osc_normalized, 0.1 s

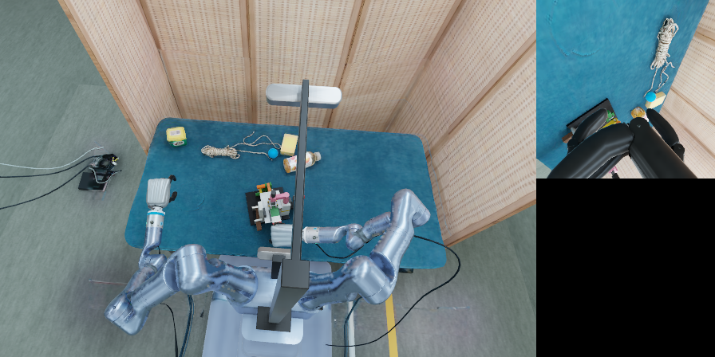R 216 -5 129, 0 1 -100, -26 97 0, 8, tips -27 101 103, -49 109 129, -53 87 95, -55 85 65, -70 83 53. L 352 422 218, 54 -47 -70, 81 8 57, 42, tips 23 96 121, 45 126 140, 38 76 82, 48 74 63, 62 70 51. Camera -155 32 1297, 47 2 -88, 8 -100 2

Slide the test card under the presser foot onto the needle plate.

[0.006, 0.001, 0.000, 0.000, 0.000, 0.000, 1.00, 0.000, 0.000, 0.000, 0.000, 0.000, 0.000, 0.000, 0.000, 0.000, 0.000, 0.000, 0.000, 0.000, 0.000, 0.000, 0.000, 0.000, 0.000, 0.000, 0.000, 0.000, 0.09, 0.000, 0.000, 0.000, 0.000, 0.000, 0.000, 0.000, 0.000, 0.000, 0.000, 0.000, 0.000, 0.000, 0.000, 0.000]
